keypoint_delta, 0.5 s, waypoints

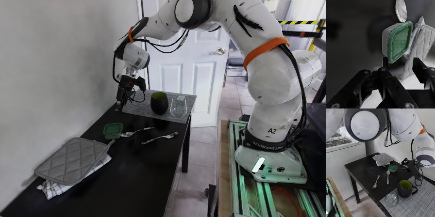R -247 442 717, -24 64 -73, 5 -74 -67, 43. Camera 534, -2 53 85, 100 4 0

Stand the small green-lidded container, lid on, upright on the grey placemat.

R480565441502496494504503501
